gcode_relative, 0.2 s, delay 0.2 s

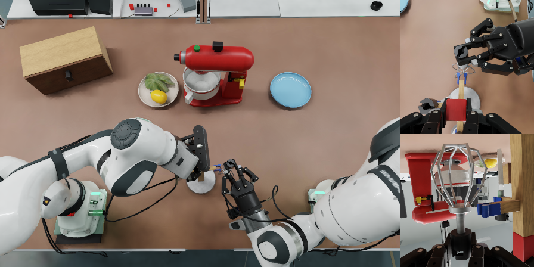R 91 -77 236, 93 37 -2, -37 93 5, 29. L 82 25 288, 4 -43 -90, -100 -9 0, 27. Camera -106 22 1058, 36 1 -93, 0 -100 -1

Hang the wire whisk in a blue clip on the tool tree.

T1 G91 G1 X0.6 Y-0.4 Z0.5 A0.3 B0.1 C0.1 S0.0
T2 G91 G1 X0.0 Y-0.1 Z-0.8 A0.0 B0.0 C0.0 S0.0
